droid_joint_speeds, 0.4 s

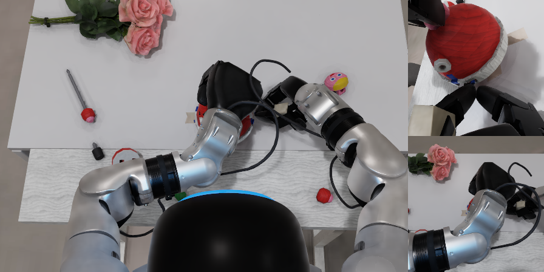R joints -69 -27 72 47 46 37 6, 339 -60 31, -28 80 -53, 85 -5 -52, 0, tips -6 75 122, -10 82 120, -48 36 55. L joints -59 19 -71 5 73 48 -34, 336 4 109, 21 18 -96, 79 -61 6, 26, tips 18 67 124, 18 100 129, 51 47 52. Camera -1 2 845, 35 5 -93, -1 -100 -6

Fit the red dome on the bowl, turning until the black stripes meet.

[-0.02, 0.03, 0.03, 0.07, -0.04, -0.04, 0.06, 1.00, 0.000, 0.000, 0.000, 0.000, 0.000, 0.000, 0.000, 0.000, 0.000, 0.01, 0.29, 0.06, -0.15, -0.28, -0.49, 0.40, 1.00, 0.000, 0.000, 0.000, 0.000, 0.000, 0.000, 0.000, 0.000, 0.000]
